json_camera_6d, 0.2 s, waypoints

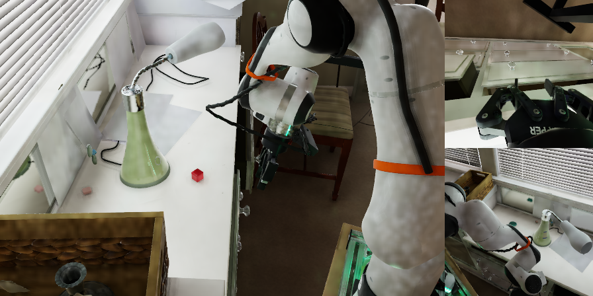R 109 95 1205, -29 86 42, -1 44 -90, 63. Camera 785, 0 -79 -62
{"arm": {"position": [0.109, 0.095, 1.205], "rotation": [0.957, 0.263, 0.122, -0.006, 0.439, -0.899], "gripper": 0.063}}

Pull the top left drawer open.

{"arm": {"position": [0.108, 0.114, 1.248], "rotation": [0.950, 0.278, 0.142, 0.000, 0.454, -0.891], "gripper": 0.063}}
